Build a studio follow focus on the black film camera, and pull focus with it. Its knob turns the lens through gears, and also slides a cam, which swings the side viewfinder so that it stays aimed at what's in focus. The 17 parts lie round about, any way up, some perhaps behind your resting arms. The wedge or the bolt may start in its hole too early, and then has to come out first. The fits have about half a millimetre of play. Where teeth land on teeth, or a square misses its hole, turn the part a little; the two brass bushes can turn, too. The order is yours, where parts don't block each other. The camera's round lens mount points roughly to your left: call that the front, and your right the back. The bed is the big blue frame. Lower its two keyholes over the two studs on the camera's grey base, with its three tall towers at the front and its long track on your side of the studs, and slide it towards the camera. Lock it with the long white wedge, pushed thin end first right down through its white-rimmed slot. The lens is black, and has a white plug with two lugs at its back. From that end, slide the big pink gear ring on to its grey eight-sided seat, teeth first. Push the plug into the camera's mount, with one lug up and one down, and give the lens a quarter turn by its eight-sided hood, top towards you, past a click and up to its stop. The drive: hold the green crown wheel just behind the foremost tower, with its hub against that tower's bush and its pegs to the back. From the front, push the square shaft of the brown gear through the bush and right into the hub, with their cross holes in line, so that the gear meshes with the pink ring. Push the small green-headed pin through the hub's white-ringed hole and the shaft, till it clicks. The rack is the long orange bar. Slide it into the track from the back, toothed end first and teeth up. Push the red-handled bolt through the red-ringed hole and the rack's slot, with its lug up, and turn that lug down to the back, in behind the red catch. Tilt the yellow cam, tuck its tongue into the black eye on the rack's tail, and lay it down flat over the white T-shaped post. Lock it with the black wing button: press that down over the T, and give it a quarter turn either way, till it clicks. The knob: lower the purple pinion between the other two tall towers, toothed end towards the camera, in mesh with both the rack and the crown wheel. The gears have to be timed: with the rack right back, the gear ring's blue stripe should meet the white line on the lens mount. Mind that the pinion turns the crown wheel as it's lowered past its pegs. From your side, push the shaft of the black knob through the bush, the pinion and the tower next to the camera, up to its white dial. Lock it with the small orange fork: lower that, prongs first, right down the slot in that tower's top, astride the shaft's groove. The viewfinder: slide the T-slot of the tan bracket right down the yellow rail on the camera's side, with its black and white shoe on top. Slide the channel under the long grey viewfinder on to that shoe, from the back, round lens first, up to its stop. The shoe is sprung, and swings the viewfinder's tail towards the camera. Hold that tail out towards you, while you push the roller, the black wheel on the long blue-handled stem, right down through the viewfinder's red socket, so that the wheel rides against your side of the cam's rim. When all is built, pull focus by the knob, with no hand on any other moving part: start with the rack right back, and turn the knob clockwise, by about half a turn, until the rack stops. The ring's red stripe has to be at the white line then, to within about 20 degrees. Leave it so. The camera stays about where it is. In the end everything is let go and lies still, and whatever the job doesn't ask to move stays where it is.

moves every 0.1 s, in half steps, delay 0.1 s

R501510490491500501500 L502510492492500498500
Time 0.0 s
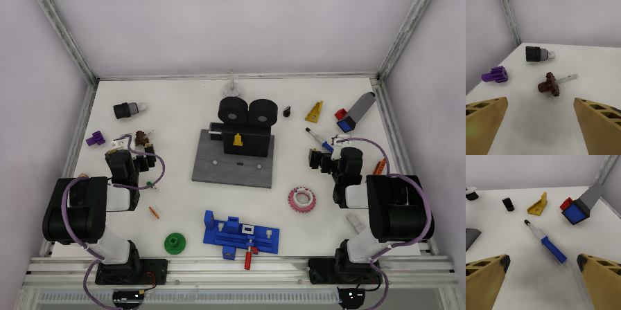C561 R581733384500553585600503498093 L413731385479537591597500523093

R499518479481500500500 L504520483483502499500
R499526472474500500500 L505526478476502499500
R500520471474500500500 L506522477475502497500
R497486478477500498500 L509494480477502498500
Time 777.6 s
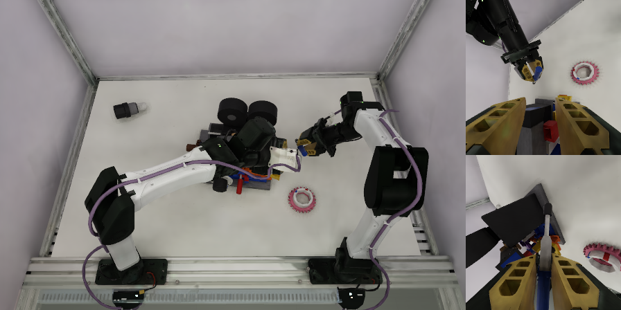C561 R551715374425566503555565447016 L536696361570561537492558419041

R490494480491502504490 L543490508526514500500
R492494481491502504490 L535488510523512499500
R494496483492502503490 L531486511518508498500
R494496487494500502490 L530486509515506497500
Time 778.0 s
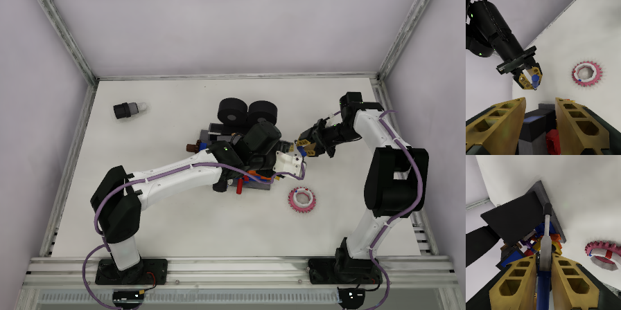C561 R550714373424565502554564446016 L540698361571561536485563424041

R497498492 L532488505515506497500
R499500496 L531492504513506498500
L526492507512504497500
L522488512511502495500
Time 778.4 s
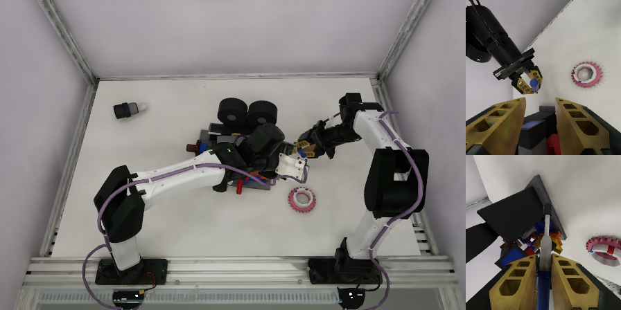C561 R549714371424565500554563444016 L542698359571561535482564425041

L519484514511500495500
L518486512509500496500
L518486512509500496500
L518486512509500496500
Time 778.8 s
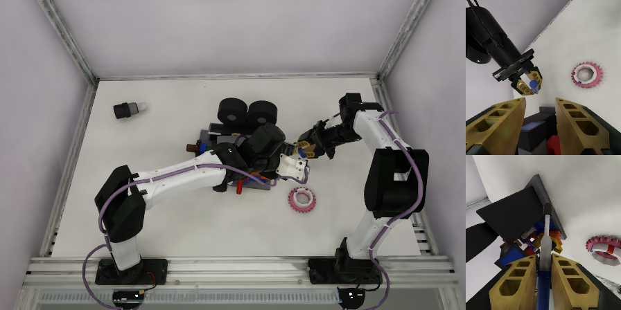C561 R549714371424565500554563444016 L542698360572560535482565426041

L514488510509500496500
L509490506507500496500
L505492504
L504496502
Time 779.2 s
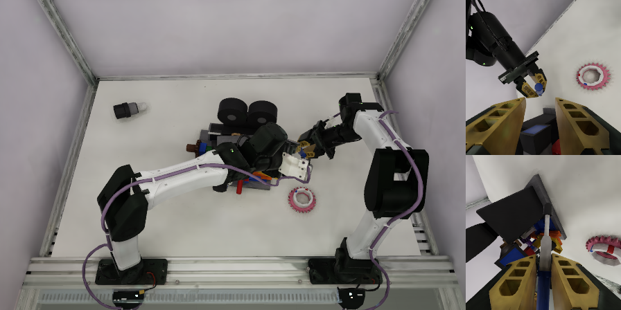C561 R549714371424565500554563444016 L544697361573558537483568429041

hold
hold
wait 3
L503504505501502502500
L508508509
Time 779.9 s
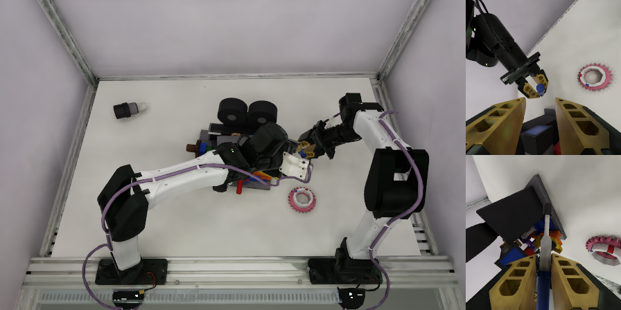C561 R549714371424565500554563444016 L544696361573557538483568429041

L514516515
L516524521
L511518517
L511514517
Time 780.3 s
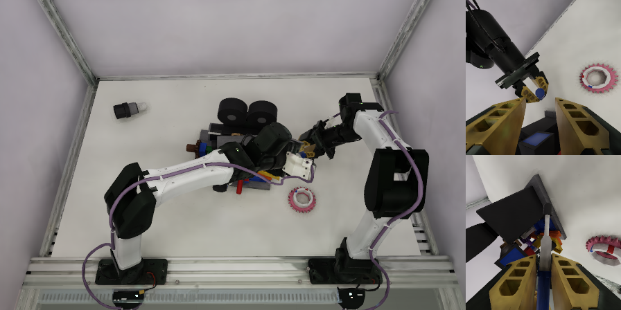C561 R549714371424565500554563444016 L547699363572558537482568430041

L510508515
L511506517
L505508516
L504508514501498502500
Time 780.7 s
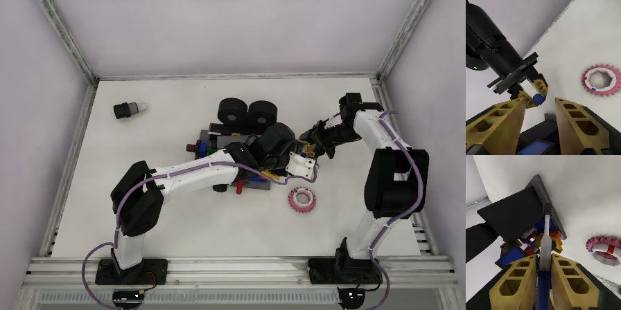C561 R549714371424565500554563444016 L549701364573558537482569430041

L506508513
L507508515
L505512511
L502512511
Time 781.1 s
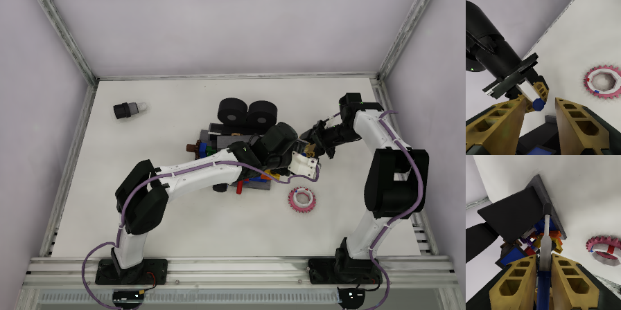C561 R549714371424565500554563444016 L551702365573558537481569430041

L501508509
L498502508
L498500508
L497498507
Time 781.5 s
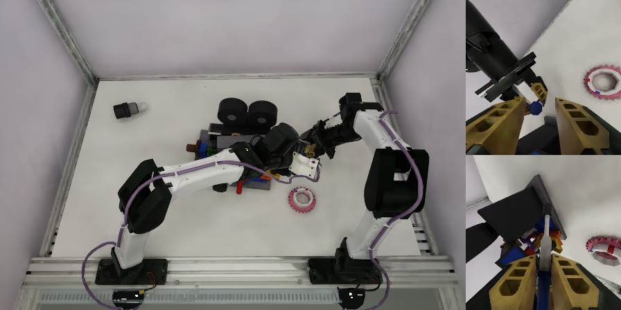C561 R549714371424565500554563444016 L552704366572558537481569430041

L497500507
L497500507
L496500505498500501460
L498502504498500501460
L498502501498500501482
L497504502498500501487
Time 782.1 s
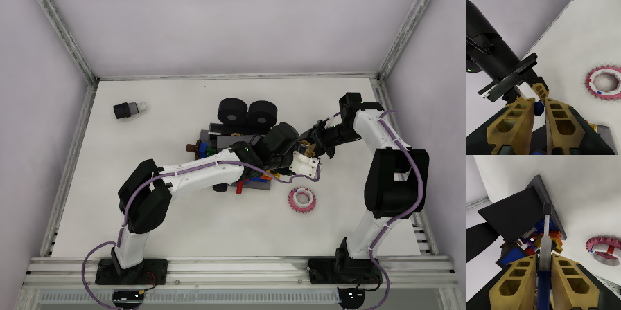C561 R549713372424565500554564444016 L552703366572558538481569430014

L498504501498500501487
L498504501498500501487
L498504501
L496504501
L496504501
L496504501
L497504499
L497504499
L497504499
L497504499
L497504499
L497504499
L497504499
L497504499
L497504499
R500502500499500498514 L497504499
R500502500499500498514 L497504499
R500502500500500500512 L497504499
L502500496
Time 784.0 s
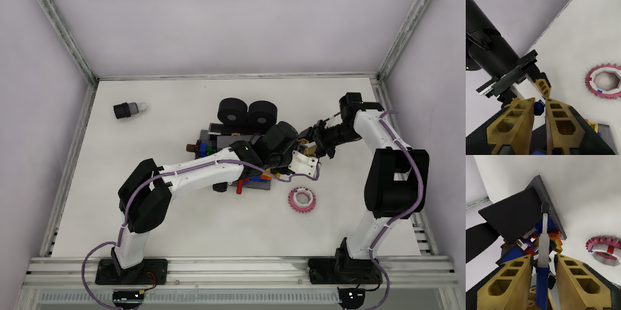C561 R549713372424565501554564444028 L551704367572558538481569430014

L506500491
L506498491
R505498492497498499500 L506498491
R507494486494498499500 L504498495
R519482478493496500500 L504498495
R528468477493494500500 L504498495
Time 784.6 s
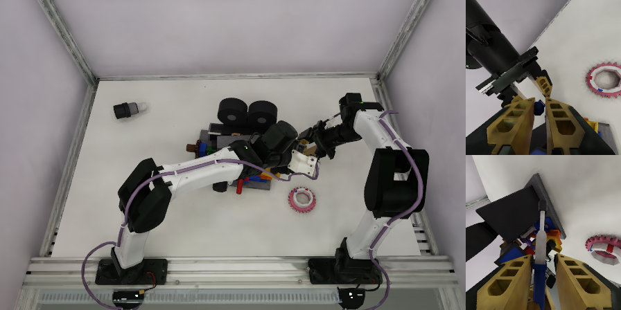C561 R549713371424565499554563444029 L551704367572559538481568430014

R544456483496496501500 L503498498
R553450487
R549456494500500500500
R538464499502502499500
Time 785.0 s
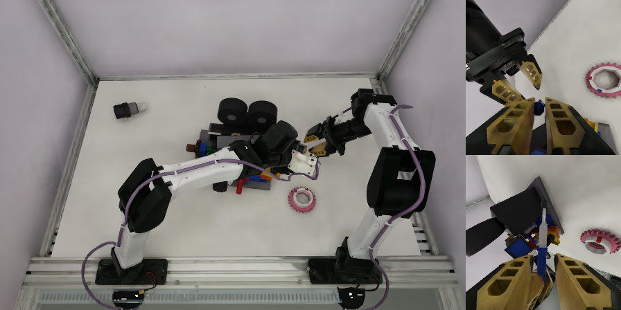C561 R556707371424565499554563444029 L551704367572559538481568429015

R521480496
R510490493
R505496492
R506496494
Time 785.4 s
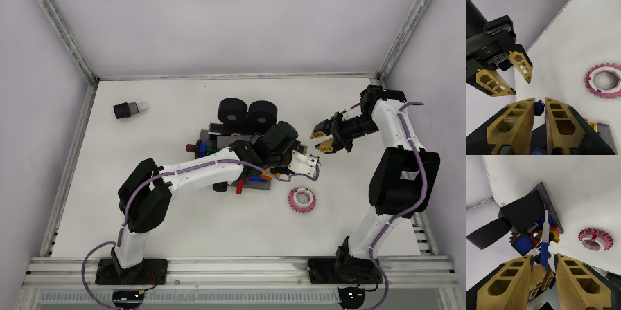C561 R559704371424565501553564445029 L551704366572559537481568430015

R506496494
R505498497
R505500497
hold
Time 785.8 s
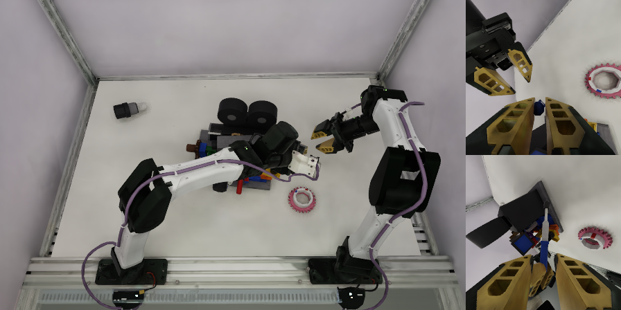C561 R559703371423564500553564444029 L551704366572559537481568430015

hold
hold
hold
R501500504508498497509 L493496490491498501490
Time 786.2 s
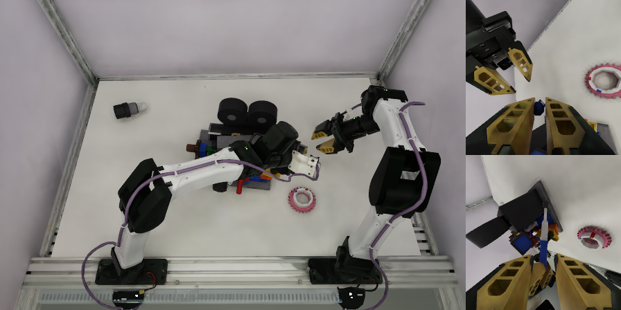C561 R560704371424565500554563444029 L551704366572559537481568430015

R501502509516494495509 L486494478482496502490
R500502512523492495505 L481492467474492505490
R499502517529492493500 L477486458467492505490
R495502510533490493517 L475454447466492498490
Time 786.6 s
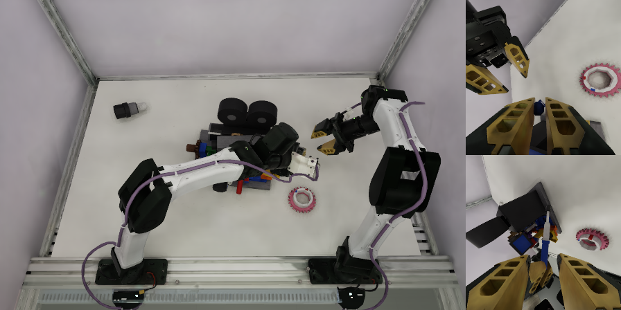C561 R560704371425566501556564447037 L550706365569563535481564425015

R491502504538488492517 L472422442465492494490
R489496498539486491509 L469396437466492489490
R488488500538488492500 L473390444472492487490
R487488502539486491517 L467386442474492486490
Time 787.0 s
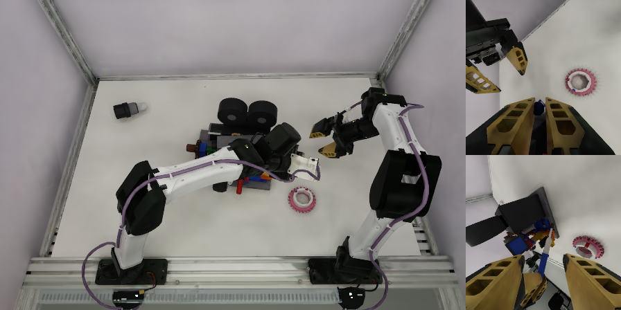C561 R561706371426567505559568457053 L548703358567568529484552416015

R483492499541484493517 L461394437472492490490
R481494496542484492509 L454398432467492493490
R483492499538486492500 L457410442471494492490
R481488500539486491511 L452410438471492492490
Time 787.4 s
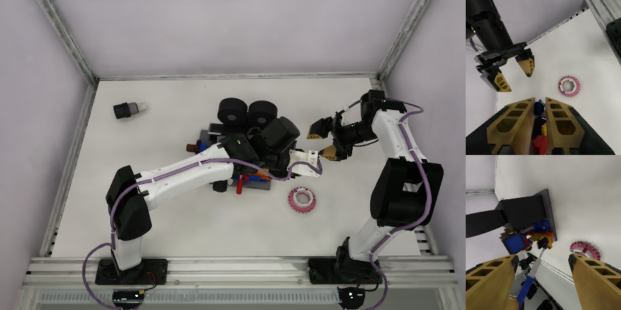C561 R560706370428569509563571468069 L545692351569568525489544411015

R482488502542484492511 L445412433470492494490
R480492499544484491506 L440406427467492493490
R484490501538486492500 L447412437474494493490
R482490502541486493500 L445404445476490489490
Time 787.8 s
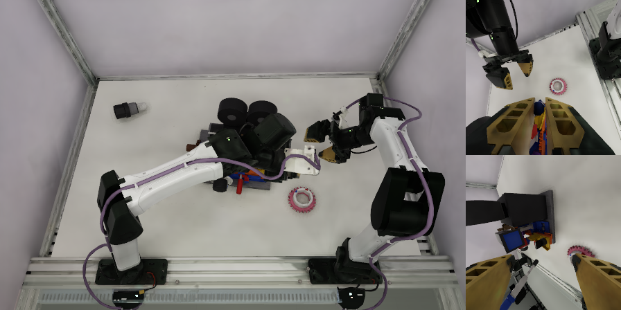C561 R558707369429569514567572481079 L541684344570569520493534406015

R481490503545484492500 L444402451476486489490
R480490499547482491500 L445402452477484486490
R478486500553480490500 L449416481480472487490
R478486503559478488500 L452436507480462487490
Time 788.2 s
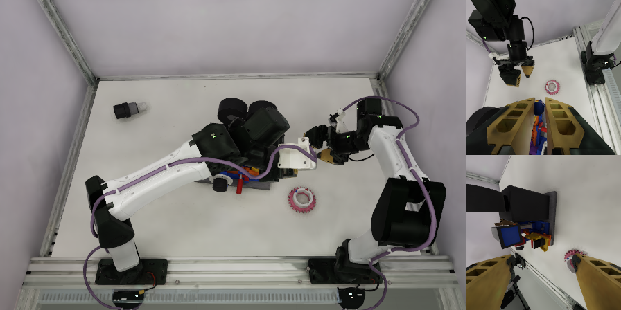C561 R557707368430569518570571494079 L537673340572567519501526403015

R476488499563476487500 L454460535480452491490
R475486502568476487500 L452476555481446493490
R476484504570476486500 L449480569482440495490
R476482506572474486500 L447482580484436494490
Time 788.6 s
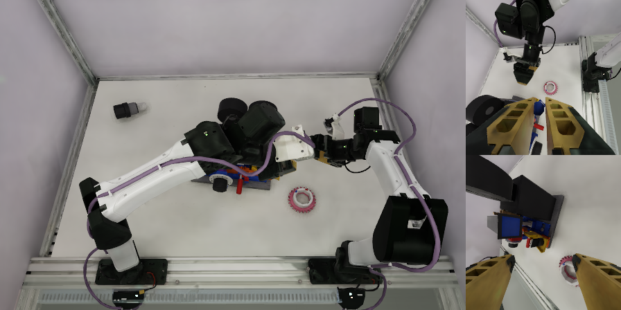C561 R554708365432568526573567516079 L534671342570566525519516403015

R476482506572474486500 L448486581484436494490
R476482506572474486500 L450496580484436494490
R473480506572474486500 L450504580484436494490
R474476507573474488500 L450508580484436494490
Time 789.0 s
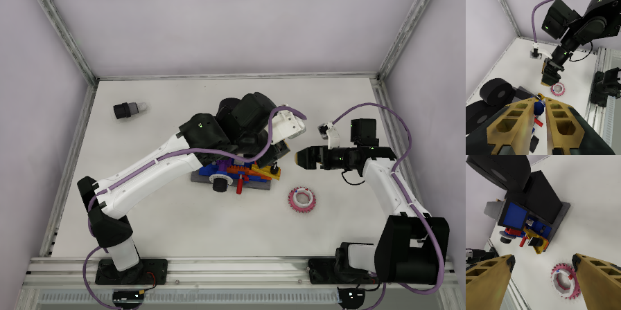C561 R551709363432565534573556539079 L529669352564566539545509411015

R476474506573474488500 L451500579487438492490
R474472505573474488500 L454492580490442488490
R472470501573474488500 L462500563495456489490
R469470501576474489500 L469512548499468491490
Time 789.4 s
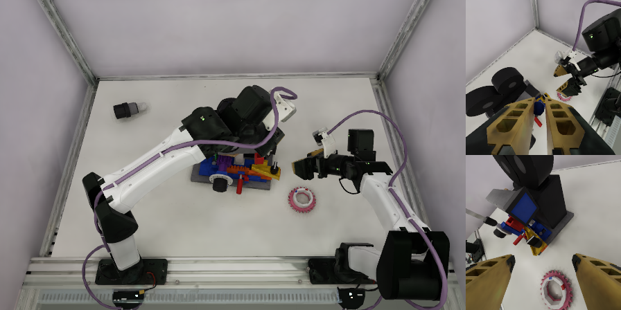C561 R549710362432560542571539559079 L525672361555567550566502425015

R471468500576474489500 L474524529499480498490
R471468500576472489500 L470536517497486502490
R471464500577472490500 L471514514500488500490
R471462495577472490500 L474498515502488496490
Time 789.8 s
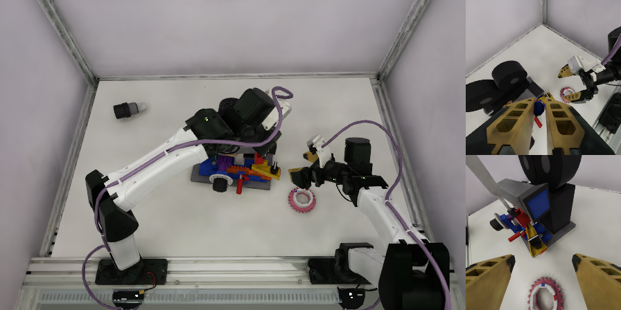C561 R547711360431554548565518573079 L523678363551569552571500429015

R467462490577470493500 L473484513504488495490
R466458489578470492500 L472484511503488498490
R465456487578468492500 L469484511503490498490
R464456485578468492500 L469484508503490498490
